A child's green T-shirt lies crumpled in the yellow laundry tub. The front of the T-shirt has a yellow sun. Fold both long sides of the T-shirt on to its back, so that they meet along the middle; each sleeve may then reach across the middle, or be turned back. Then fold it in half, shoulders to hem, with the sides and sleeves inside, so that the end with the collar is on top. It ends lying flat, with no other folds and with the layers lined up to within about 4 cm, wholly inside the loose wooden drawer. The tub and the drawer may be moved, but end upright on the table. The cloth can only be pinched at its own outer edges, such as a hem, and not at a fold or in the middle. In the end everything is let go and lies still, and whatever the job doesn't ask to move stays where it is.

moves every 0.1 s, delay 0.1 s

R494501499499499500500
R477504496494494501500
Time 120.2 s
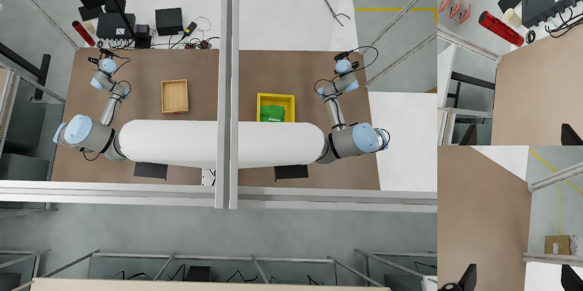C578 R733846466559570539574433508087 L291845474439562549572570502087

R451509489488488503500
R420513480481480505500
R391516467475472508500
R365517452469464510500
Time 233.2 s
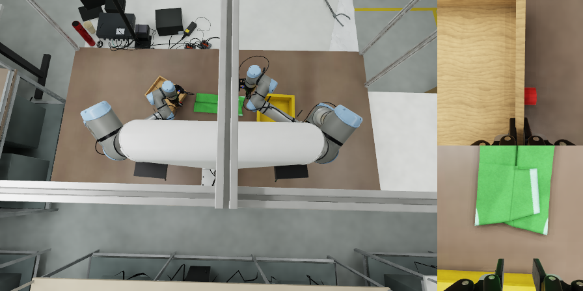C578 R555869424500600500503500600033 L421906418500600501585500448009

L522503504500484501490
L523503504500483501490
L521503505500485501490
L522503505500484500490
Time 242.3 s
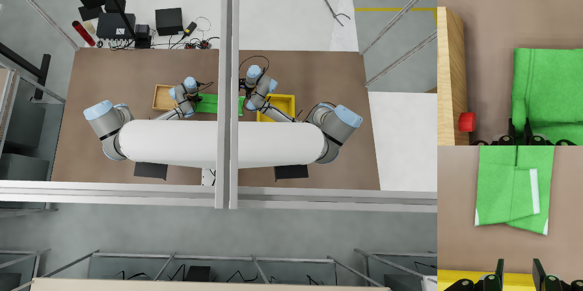C578 R555869424500600500503500600033 L455911428500600500600500491012

L493474503
L494477502
L493477502
L493477502
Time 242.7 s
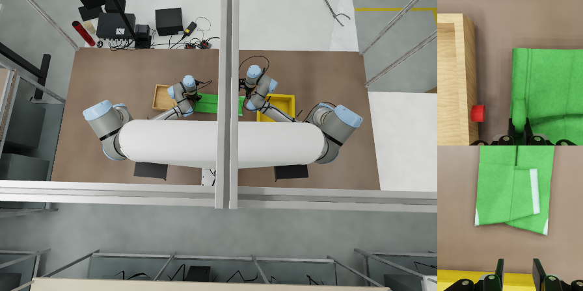C578 R555869424500600500503500600033 L454906428500600500600500491012

L493476502
L493474502
L492474502
L493477502
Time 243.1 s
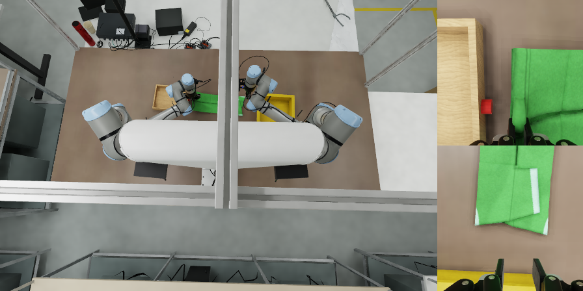C578 R555869424500600500503500600033 L453901428500600500600500491012

L495482502
L497488502
L498492502
L499494502
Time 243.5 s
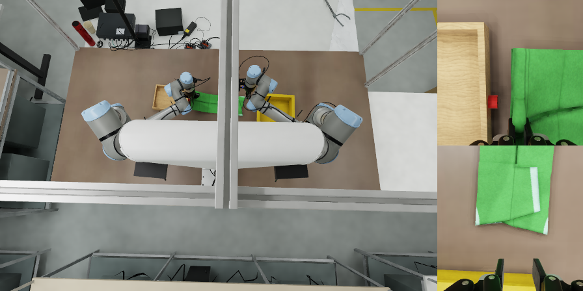C578 R555869424500600500503500600033 L451898428500600500600500491012

L499496501
L500496501
L500497501
L500498501
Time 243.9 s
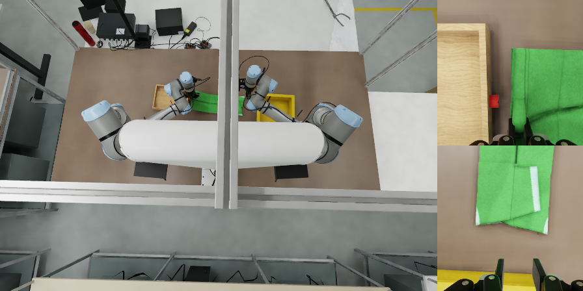C578 R555869424500600500503500600033 L451897429500600500600500491012

hold
hold
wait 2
L479501507
L426503522500501501490
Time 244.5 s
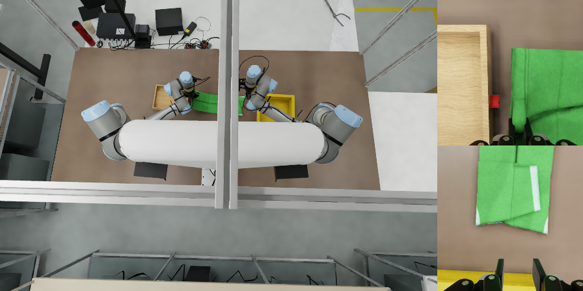C578 R555869424500600500503500600033 L451896429500600500600500491012

L358501535
L368501532
L395500523
L368495519
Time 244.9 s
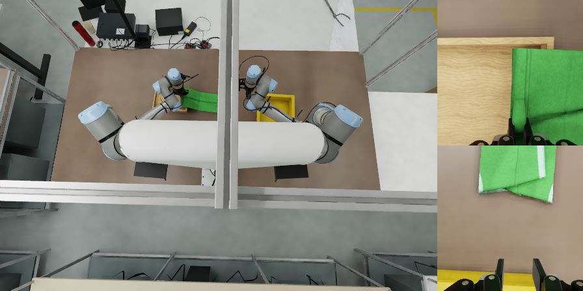C578 R555869424500600500503500600033 L427897435500600500600500490012

L399496512
L369492509
L399493504
L406493500500499499490
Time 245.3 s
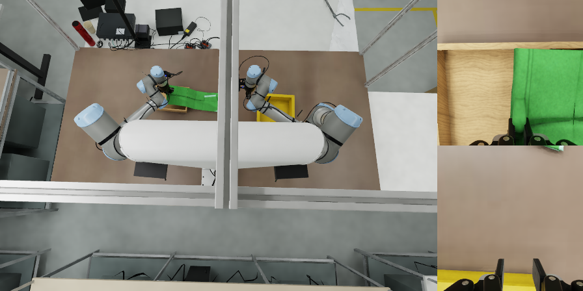C578 R555869424500600500503500600033 L400895438499600500600501490012

L435495499
L458496498
L476498499
L488500499
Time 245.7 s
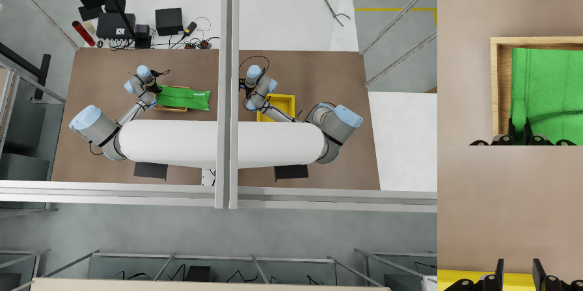C578 R555869424500600500503500600033 L381894438500600500600500491012

L494501499
L497501499
L498501499
hold
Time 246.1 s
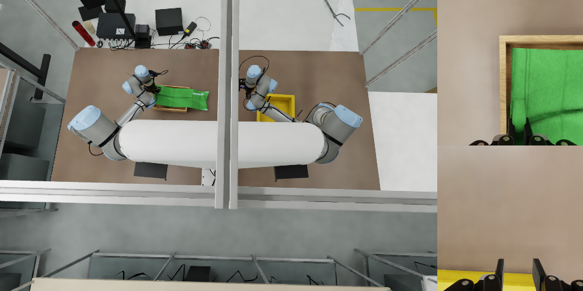C578 R555869424500600500503500600033 L380894438500600500600500491012

hold
L502506500
L503512500
L505517500
L507521500
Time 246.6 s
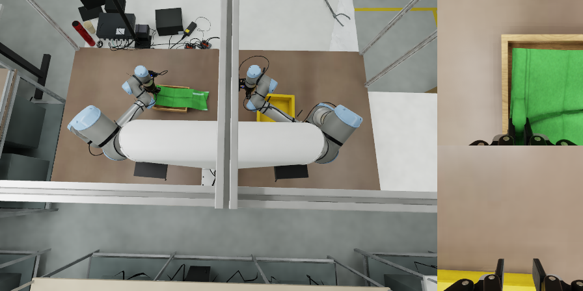C578 R555869424500600500503500600033 L379895438500600500600500491012

L508523500
L508524500
L508524499
L507522499
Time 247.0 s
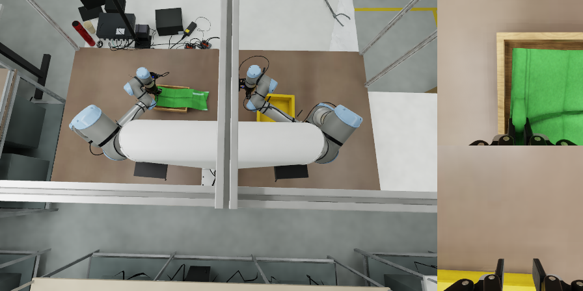C578 R555869424500600500503500600033 L381901438500600500600500491012

L506517499500500500514
L505511500500500500511
L504506500500500500511
L503503500500500500511
